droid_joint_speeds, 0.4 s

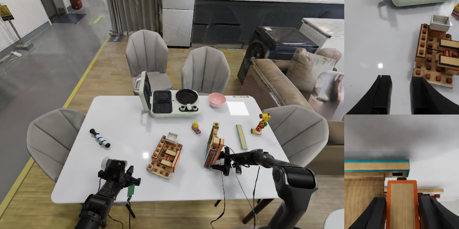R joints -10 107 -52 69 57 48, 344 -173 64, 22 74 -64, -96 29 1, 31. L joints -17 41 -33 3 30 -3, 241 238 227, 81 -16 -57, -21 -98 -2, 17. Camera -74 79 875, 69 -4 -73, -3 -100 2

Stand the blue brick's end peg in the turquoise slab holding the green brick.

[0.00, 0.01, 0.00, 0.00, 0.00, 0.00, 0.79, 0.00, 0.00, 0.00, 0.00, 0.00, 0.00, 0.80]
